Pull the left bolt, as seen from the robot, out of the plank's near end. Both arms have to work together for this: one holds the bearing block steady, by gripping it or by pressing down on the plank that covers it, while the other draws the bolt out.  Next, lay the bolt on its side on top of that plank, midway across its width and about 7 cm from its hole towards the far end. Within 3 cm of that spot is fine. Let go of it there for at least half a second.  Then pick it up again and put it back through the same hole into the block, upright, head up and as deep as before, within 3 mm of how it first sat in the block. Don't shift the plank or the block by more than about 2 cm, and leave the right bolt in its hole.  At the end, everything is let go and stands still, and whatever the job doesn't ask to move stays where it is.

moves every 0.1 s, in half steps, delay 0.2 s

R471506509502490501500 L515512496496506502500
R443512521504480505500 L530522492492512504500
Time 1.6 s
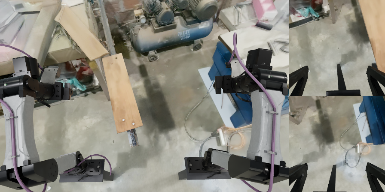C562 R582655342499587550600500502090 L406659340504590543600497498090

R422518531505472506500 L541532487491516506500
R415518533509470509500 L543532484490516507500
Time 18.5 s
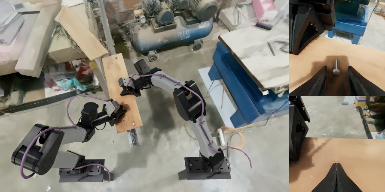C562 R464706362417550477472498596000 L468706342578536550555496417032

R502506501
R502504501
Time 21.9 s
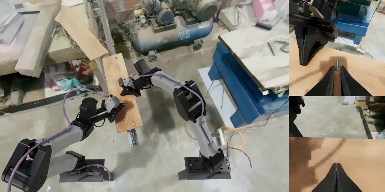C562 R464706362417550477472498596000 L470693344575541551556500417009

R502506501 L482532446452498561493
R502504501 L479520446457498558493
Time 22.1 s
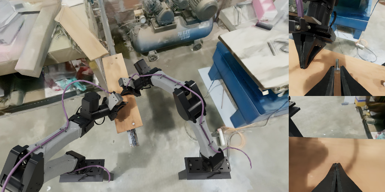C562 R464706362417550477472498596000 L471694342572552547556499417009

R502506501 L476520447460498557493
R502506501 L475524445458498559493
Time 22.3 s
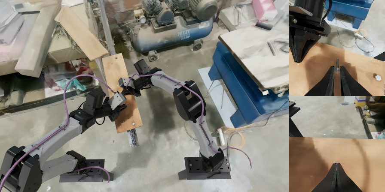C562 R464706362417550477472498596000 L471694339564564541556497417009

R502506501 L472530446468496546493
R502506501 L470530452479496534493
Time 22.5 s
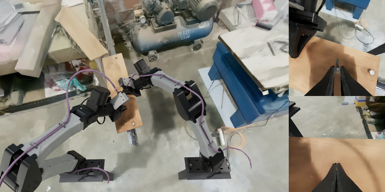C562 R464706362417550477472498596000 L472694336554578533555497417009

R502506501 L468528455484496523493
R502506501 L475522465490496515493
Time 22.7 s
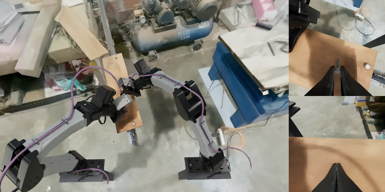C562 R464706362417550477472498596000 L471696333548583529555497417009

R502506501 L480518469492498511493
R502504501 L483514468493498510493
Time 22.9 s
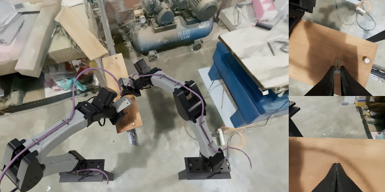C562 R464706362417550477472498596000 L470698331544586527556497417009

R502506501 L486510471496498509492
R502506501 L487508474497498508492
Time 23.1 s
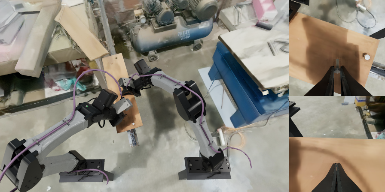C562 R464706362417550477472498596000 L469700329542587525557496418009

R502506501 L487508476495498507492
R502504501 L487504484497498505492
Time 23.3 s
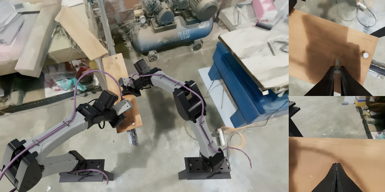C562 R464706362417550477472498596000 L469700328541587525557497418009

R502506501 L488502486
R502506501 L489500487
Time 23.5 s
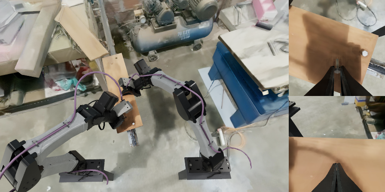C562 R464706362417550477472498596000 L469701327541588525557497418009

R502506501 L491498489
R502506501 L491498489
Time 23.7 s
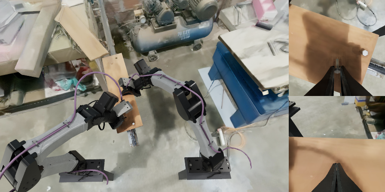C562 R464706362417550477472498596000 L468701327541588525557497418009

R502506501 L491498489
R502506501 L491498489
R502504501 L491498489
R502506501 L491498489
R502506501 L493498490
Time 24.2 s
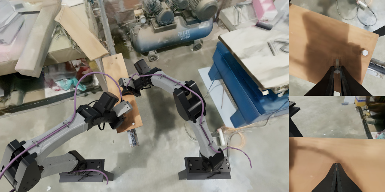C562 R464706362417550477472498596000 L468701327540588525557497418009

R502504501 L493500493
R502504501 L496502495
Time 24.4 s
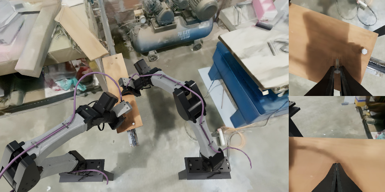C562 R464706362417550477472498596000 L468701326540588525557497418009

R502506501
R502506501
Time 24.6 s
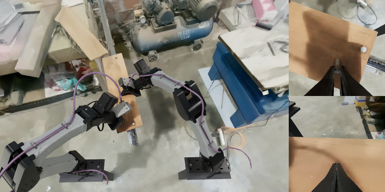C562 R464706362417550477472498596000 L467701325539589524557497418009

R502504501
R502504501
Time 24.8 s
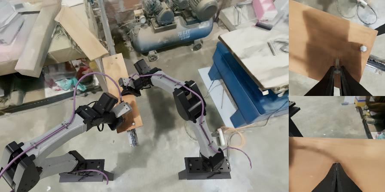C562 R464706362417550477472498596000 L467701325539589524557497418009

R502506501 L497504498
R502506501 L495510494
R502504501 L493512493
R502504501 L495512497
R502504501 L500508503
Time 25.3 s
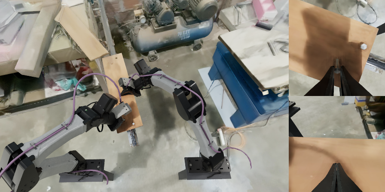C562 R464706362417550477472498596000 L466702324539589523557497418009

R502506501 L501506506
R502506501 L503506507
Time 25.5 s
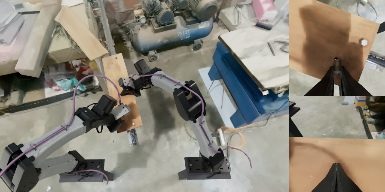C562 R464706362417550477472498596000 L465704323538590523557496418009

R502506501 L503508507
R502504501 L503510507
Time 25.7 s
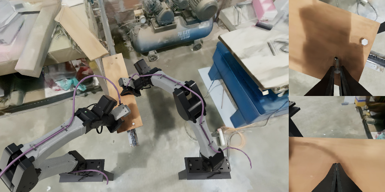C562 R464706362417550477472498596000 L465704323538589523557496418009

R502506501 L503510507
R502506501 L501510506500500503492
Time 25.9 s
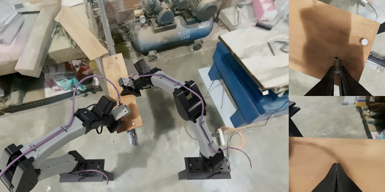C562 R464706362417550477472498596000 L465704323539589524557497418009

R502504501 L501510506498500506492
R502504501 L499510504491500516492
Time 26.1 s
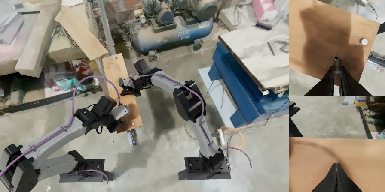C562 R464706362417550477472498596000 L465704323539589524557497418009

R502504501 L500510503483500524492
R502504501 L499510502477500533492
R502504501 L497508498473500538492
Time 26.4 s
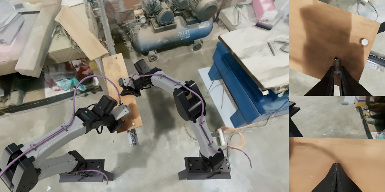C562 R464706362417550477472498596000 L466704323536590522557497418009

R502504501 L495502497473500538492
R502504501 L495502497473500538492
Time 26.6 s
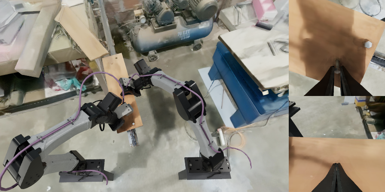C562 R464706362417550477472498596000 L466705324529594517557498418009

R502504501 L493502495482498526492
R502504501 L492502494488498516492
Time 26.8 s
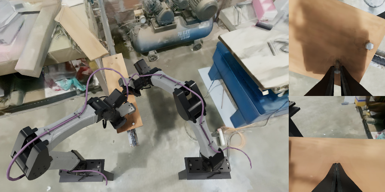C562 R464706362417551477472498596000 L467705325520597511557498418009

R502504501 L490500493494498508492
R502504501 L493498495494500505492
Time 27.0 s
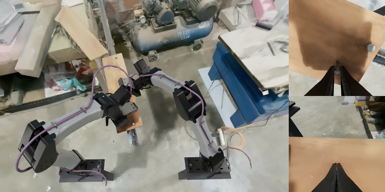C562 R464706362417551477472498596000 L467705325514599507558498418009

R502504501 L495498494494500505492
R502504501 L495498494494500505492
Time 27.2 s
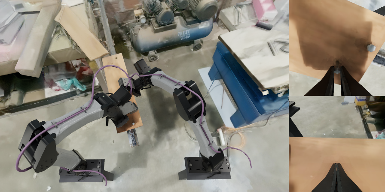C562 R464706362417551477472498596000 L467705325514599507558498418009

R502504501 L495500494494500505492
R502504501 L495500494494500505492
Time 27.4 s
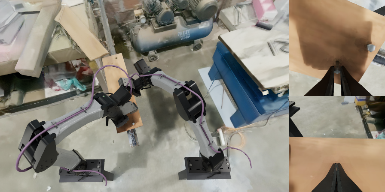C562 R464706362417551477472498596000 L467705325514599507558498418009

R502504501 L495500494494500505492
R502504501 L493500495495500504492
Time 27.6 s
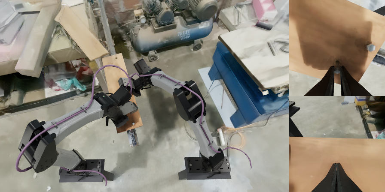C562 R464706362417551477472498596000 L467705325513599507558498418009

R502504501 L495502497
R502504501 L495502497
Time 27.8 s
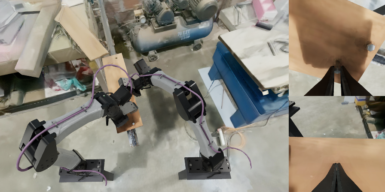C562 R464706362417551477472498596000 L467704325512599506558498418009

R502504501 L495502497
R502504501 L495502497
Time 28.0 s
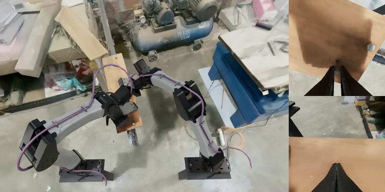C562 R464706362417551477472498596000 L467704325512599506558498418009

R502504501 L495502497
R502504501 L495502497
R502504501 L495502497
R502504501 L495502497
R502504501 L495502497
R502504501 L495502497
R502504501 L495502497
R502504501 L496502495
R502504501 L496502495
R502504501 L496502495
R502504501 L496502495
R502504501 L495504497494500508492
R502504501 L492508497489500512492
R502504501 L494510498486500517492
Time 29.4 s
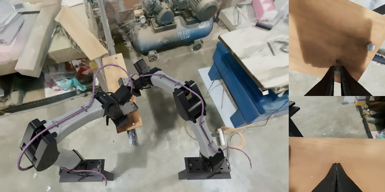C562 R464706362417551477472498596000 L467704325512599506558498418009

R502504501 L495512497485500518492
R502504501 L498512496485500521492
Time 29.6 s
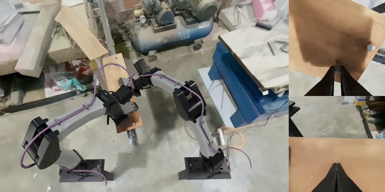C562 R464706362417551477472499596000 L467704325509600502558497419009

R502504501 L497510498487500522492
R502504501 L498508499485500524492
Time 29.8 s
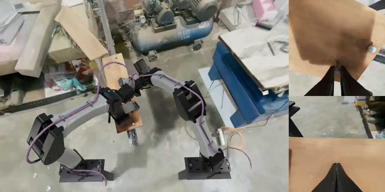C562 R464706362417551477472499596000 L467705325505600499558496419009

R502504501 L500506500484500526492
R502504501 L500504500485500524492
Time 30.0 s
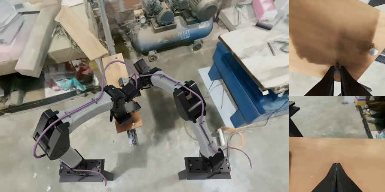C562 R464706362417551477472499596000 L467705325500600495558496419009

R502504501 L502502501487500522492
R502504501 L500500500492498514492
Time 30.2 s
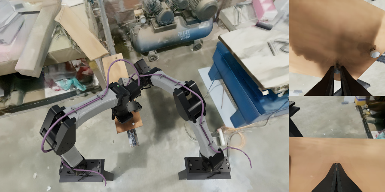C562 R464706362417551477472499596000 L467706325493599490558495419009

R502504501 L500500500497498508492
R502504501
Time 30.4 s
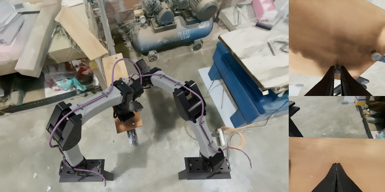C562 R464706362417551477472499596000 L468706325488598486558495419009

R502504501
R502504501
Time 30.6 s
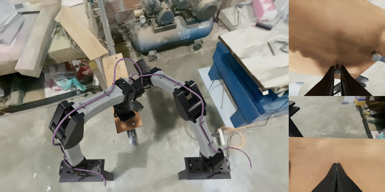C562 R464706362417551477472499596000 L468706325487598485558495419009

R502504501
R502504501
R502504501
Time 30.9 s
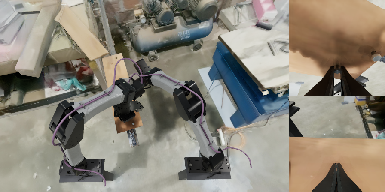C562 R464706362417551477472499596000 L468706325487598485558496419009

R502504501
R502504501
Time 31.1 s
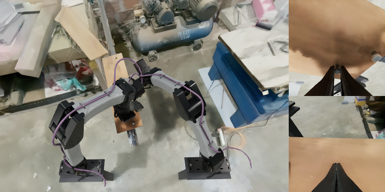C562 R464706362417551477472499596000 L468706325486598485559496419009

R502504501 L498500499500500503518
R502504501 L500500500499500502518
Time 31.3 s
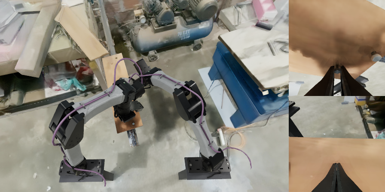C562 R464706362417551477472499596000 L468706325486598485559496419009

R502504501 L500502500500500500514
R502504501 L509504509
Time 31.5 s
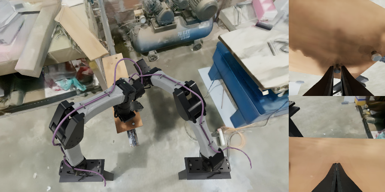C562 R464706362417551477472499596000 L467706325485598485559496419018

R502504501 L514504515507500493500
R502504501 L514504515507500493500
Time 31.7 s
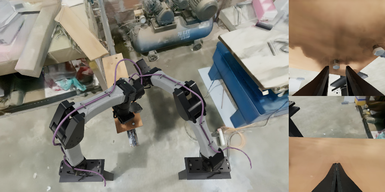C562 R464706362417551477472499596000 L466705323482597483559496419025

R501470498 L512484514510500490500
R501438498 L510464510512500484500
R504410498 L506450509520500475512
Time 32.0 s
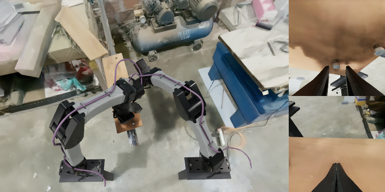C562 R464706362417551477472499596000 L466705323482597483559496419025

R504382498501498506500 L506440509528500464512
R498380499505496513500 L507452507526502467508
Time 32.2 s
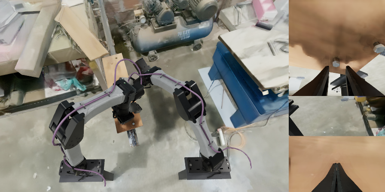C562 R466706362421557478475503597000 L465703323483597484559497419030

R504368501506494519514 L507462507525502464514
R511370498508492520512 L508472513524502466514
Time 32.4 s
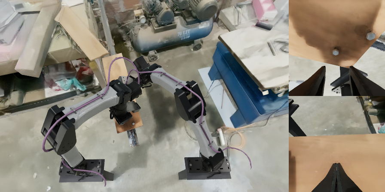C562 R467702362422559478476505597000 L463697321489599490559498419036

R513362499508492523509 L508474513523502465508
R506376499512492525500 L516476519520502468500
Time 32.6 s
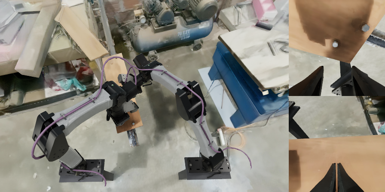C562 R468700362423560477476506597007 L463696321492599493558499419046

R509386494512490525540 L519478521519502469514
R509392491512490525540 L518484520518502471514
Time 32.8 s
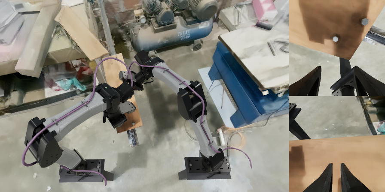C562 R470696364423560478477507597012 L461694320497600496559499419050

R508384496515490528532 L515484518520502472508
R506382499515490530512 L517480517520502472500
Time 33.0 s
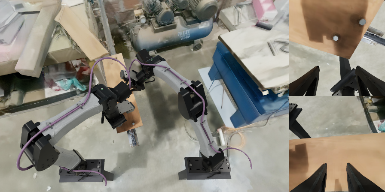C562 R472695364424561477477509597040 L461693320500600498558498419059

R502382497515490530507 L519480518518504474500
R498384496515490530500 L519484521517502476500
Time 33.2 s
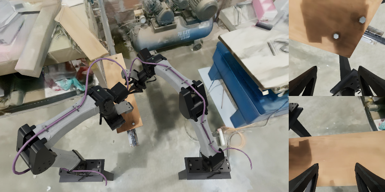C562 R474694364425561477478510597062 L459692319504600501559499419063

R497386493515490530500 L518486520515502476500
R497386493515490530500 L518484520516502477500
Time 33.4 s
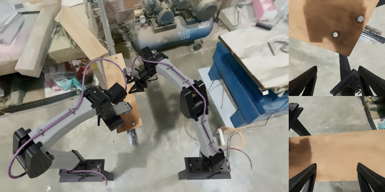C562 R475693365425562477478509597062 L459691318505600502558499419063

R495390494514490532500 L519484521516502477500
R492392494516490533500 L522486521515504479500
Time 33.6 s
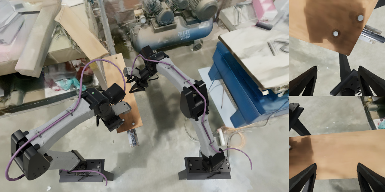C562 R476692365425562477477509597062 L459691318507600503559499419063

R486396492516490533500 L523490523514504480500
R484398491516490533500 L524492525513502482500
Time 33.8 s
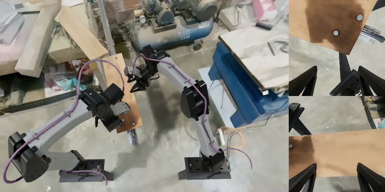C562 R477691365425562477478509597062 L458690318508600504558499419063

R483398490514490532500 L524492525512502484500
R483398490514490532500 L524492525512502484500
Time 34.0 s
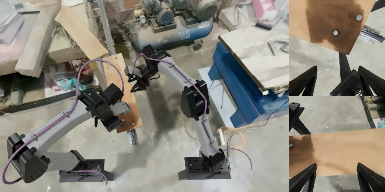C562 R478691365425562477478509597062 L458690318509600505558499419063

R483398490514490532500 L524492525512502484500
R481398492516490533500 L523492523512502484500
